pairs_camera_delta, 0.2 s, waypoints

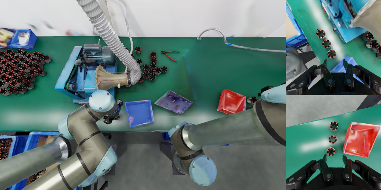R 752 5 700, -1 32 95, -97 -24 7, 62. L -157 109 672, -5 28 96, 48 -84 27, 62. Camera 788, 0 -32 -95

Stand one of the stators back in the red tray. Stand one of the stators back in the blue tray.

R: position x=+8 y=+4 z=+13 rotation rx=-0.3 ry=-0.3 rz=+0.1 grip=+3 | L: position x=-7 y=+4 z=+11 rotation rx=-0.7 ry=+0.5 rz=-0.8 grip=+4
